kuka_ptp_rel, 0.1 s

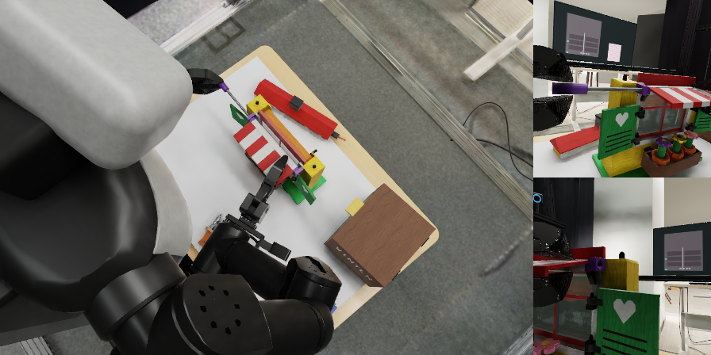R joints -37 -23 120 -92 163 -59 91, 328 -39 190, 94 35 3, 4 0 -100, 15. L joints 19 62 -38 -96 -46 -5 38, 326 228 193, 78 -59 -20, -25 0 -97, 15. Camera 117 -236 1142, 15 19 -97, 78 -62 0

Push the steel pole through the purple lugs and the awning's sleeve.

R: GRIP(0.0)
L: PTP_REL {A1 0.01, A2 -0.19, A3 -0.06, A4 -0.27, A5 -0.15, A6 0.32, A7 -0.24}
L: GRIP(0.0)
